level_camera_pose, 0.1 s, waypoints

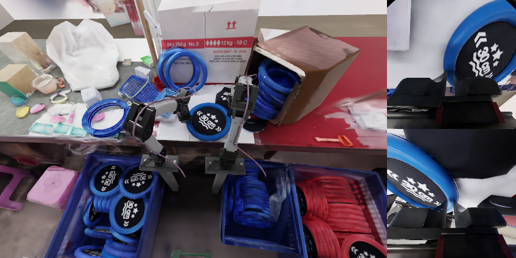R 206 813 622, -26 97 0, 96 26 -6, 16. L -64 816 570, 16 93 34, 96 -23 18, 17. Camera 866, -3 85 53, 100 4 0
R552703405474597500596526494016 L484704392516593534596477518017

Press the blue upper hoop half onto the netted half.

R551707406476597499597524496016 L484707392516593533596477518016
